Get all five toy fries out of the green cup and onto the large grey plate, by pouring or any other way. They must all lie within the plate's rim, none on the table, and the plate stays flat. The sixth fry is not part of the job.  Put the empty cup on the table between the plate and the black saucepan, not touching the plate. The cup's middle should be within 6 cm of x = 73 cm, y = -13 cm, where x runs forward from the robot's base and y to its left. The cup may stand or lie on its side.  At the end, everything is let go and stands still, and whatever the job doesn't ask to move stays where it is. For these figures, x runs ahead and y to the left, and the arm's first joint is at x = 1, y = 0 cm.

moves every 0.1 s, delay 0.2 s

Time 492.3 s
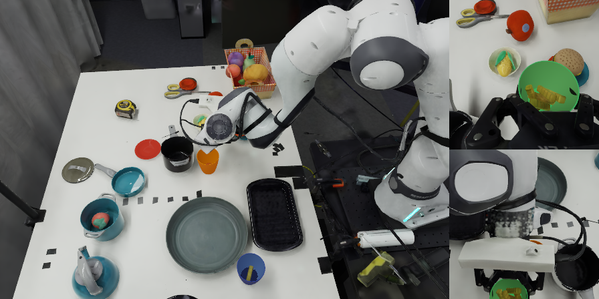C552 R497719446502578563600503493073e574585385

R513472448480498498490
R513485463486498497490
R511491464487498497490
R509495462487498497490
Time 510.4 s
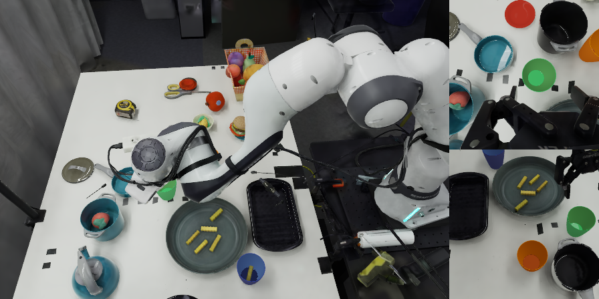C552 R452710385490590541597501522088e564597370

hold
hold
hold
hold
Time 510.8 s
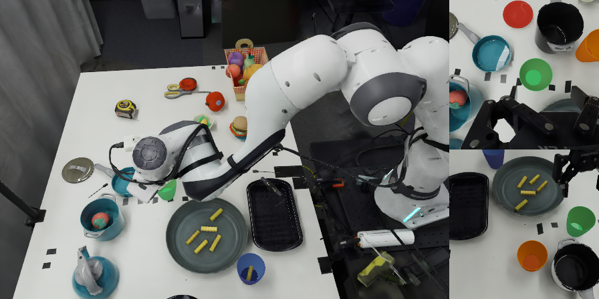C552 R453710385491591541597500523088e565596370

hold
hold
hold
hold
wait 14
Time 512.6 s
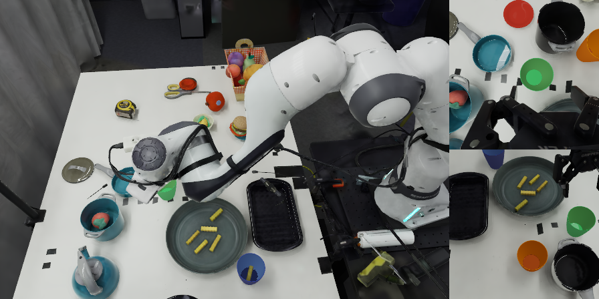C552 R453710385491591541597500523088e565596370

hold
hold
hold
hold
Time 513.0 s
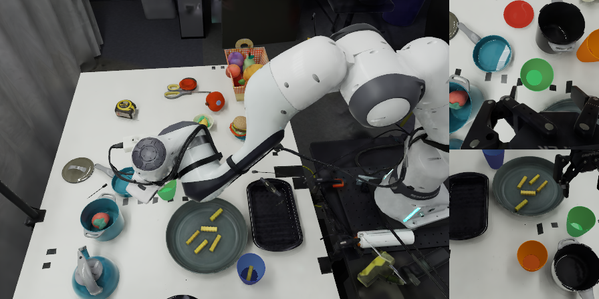C552 R453710385491590542597500523088e565596370

done
